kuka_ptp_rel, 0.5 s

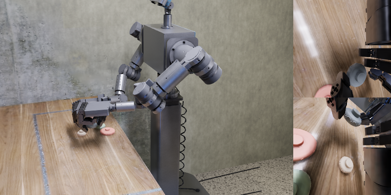R joints 123 -89 -11 42 -80 -65 -6, 399 -46 99, 1 60 -80, -91 33 24, 76, tips -105 -34 153, -147 -115 152, -122 -134 153, -51 -80 42, -35 -101 41. L joints -136 -99 3 75 41 -68 85, 395 29 109, -3 -11 -99, 93 35 -7, 54, tips -107 48 147, -133 115 143, -100 123 145, -47 84 40, -29 104 40. Torso joints 10. Base. Head 0 60. Camera 656 1703 878, -30 -89 -34, -95 32 0

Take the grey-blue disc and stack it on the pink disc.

R: PTP_REL {A1 -0.19, A2 -0.62, A3 -0.32, A4 -0.75, A5 -0.11, A6 -0.47, A7 0.31}
R: GRIP(69.6)
R: SET_thumb({thumb_x -0.2, thumb_y -1.0, thumb_z -0.5})
R: SET_index({index_x 3.0, index_y 2.8, index_z -0.1})
R: SET_middle({middle_x 3.0, middle_y 2.9, middle_z 0.2})
L: GRIP(49.7)
